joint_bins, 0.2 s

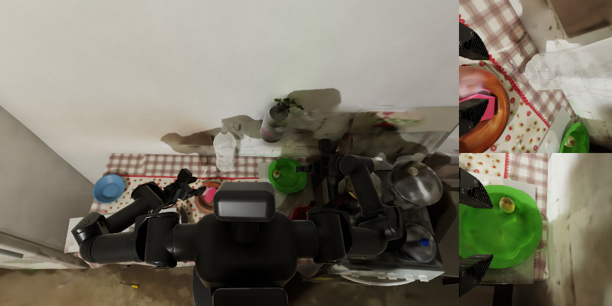R joints -10 -52 6 -96 -84 69 -15, 431 -336 149, 36 30 -89, 7 -95 -29, 65. L joints -7 67 -45 -115 46 20 -1, 382 187 119, 51 -51 -69, -71 -70 0, 55. Camera -155 39 1399, 49 -1 -87, -2 -100 -1

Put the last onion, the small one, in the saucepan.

113 132 151 138 152 125 160 159 128 128 128 128 128 128 128 133
